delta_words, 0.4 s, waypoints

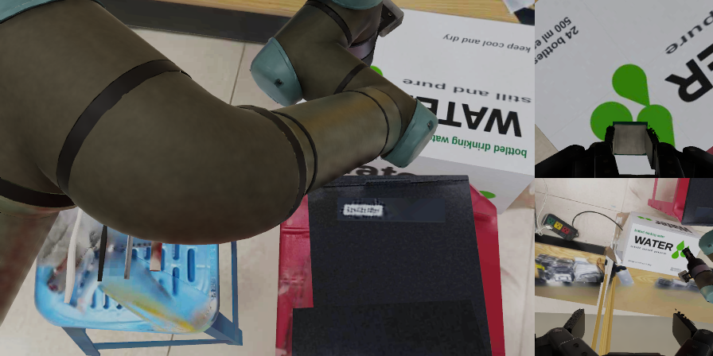R 360 413 224, 1 87 50, -100 1 1, 88. L 36 1019 469, 0 100 0, 64 0 -77, 33. Camera 1285, -8 95 30, 100 9 0

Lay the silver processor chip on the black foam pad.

R open 1 L right 2 up 83 near 1 tipaway 0 close 33
